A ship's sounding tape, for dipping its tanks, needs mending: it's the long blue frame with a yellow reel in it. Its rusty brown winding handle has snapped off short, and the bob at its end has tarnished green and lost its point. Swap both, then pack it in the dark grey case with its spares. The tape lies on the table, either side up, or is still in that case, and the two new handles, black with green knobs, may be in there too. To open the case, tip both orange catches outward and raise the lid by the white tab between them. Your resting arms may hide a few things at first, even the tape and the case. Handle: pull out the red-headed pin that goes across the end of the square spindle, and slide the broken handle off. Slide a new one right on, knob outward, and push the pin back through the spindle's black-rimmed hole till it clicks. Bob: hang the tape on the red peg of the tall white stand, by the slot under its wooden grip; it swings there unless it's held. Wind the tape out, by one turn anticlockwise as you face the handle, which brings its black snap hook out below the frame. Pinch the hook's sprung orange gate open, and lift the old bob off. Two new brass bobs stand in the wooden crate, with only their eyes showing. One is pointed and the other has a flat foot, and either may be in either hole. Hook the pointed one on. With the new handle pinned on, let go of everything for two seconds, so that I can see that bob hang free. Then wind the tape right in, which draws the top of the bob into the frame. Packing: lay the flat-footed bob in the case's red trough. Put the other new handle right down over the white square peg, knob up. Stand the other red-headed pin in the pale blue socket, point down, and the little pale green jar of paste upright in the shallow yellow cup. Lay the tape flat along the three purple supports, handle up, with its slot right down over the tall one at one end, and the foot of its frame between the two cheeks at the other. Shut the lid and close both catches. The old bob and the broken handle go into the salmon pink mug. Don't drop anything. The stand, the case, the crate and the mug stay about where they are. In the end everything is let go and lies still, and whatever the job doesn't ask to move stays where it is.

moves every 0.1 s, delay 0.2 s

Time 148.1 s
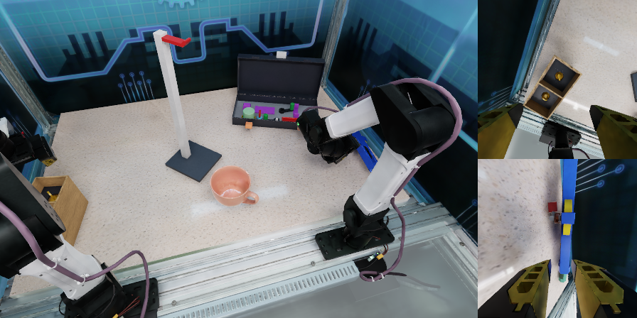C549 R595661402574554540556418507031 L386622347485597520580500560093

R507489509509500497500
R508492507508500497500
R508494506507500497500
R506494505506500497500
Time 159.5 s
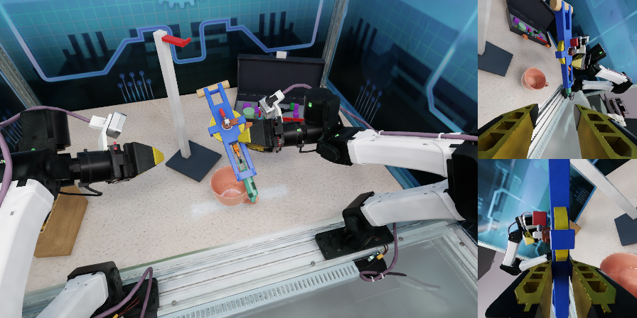C549 R503612364401506490500586551023 L468606344583533545552426458050

R497446488516498526490 L517481502511507491500
R496451488515498525490 L518484499510508492500
R497455488513499523490 L515483499510507493500
R499456490513500522490 L514483499510506494500
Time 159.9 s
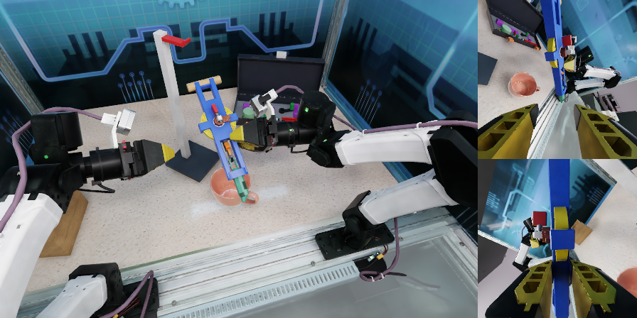C549 R499609362401497485489585551023 L472604345587526543546424453050

R500456491513501522490 L513485498510506494500
R501457492513502522490 L512486498510506494500
R501458492512502522490 L511486498510505495500
R503459494512502521490 L509487498509504496500
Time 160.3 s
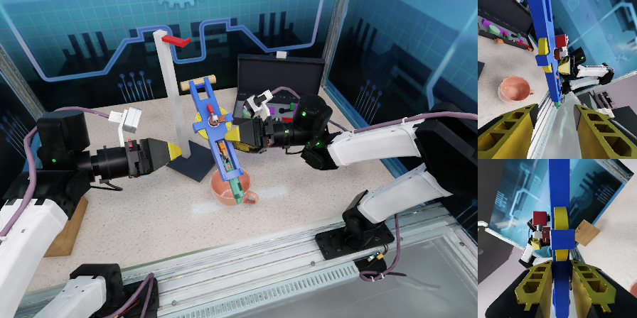C549 R497607360402491481483584551023 L475602345589520540540424448050

R505460495512503520490 L507488498508503497500
R507460495512504519490 L504490499507502498500
R508461495512504518490 L502492499506502498500
R507463495512504517490 L502493499506502499500
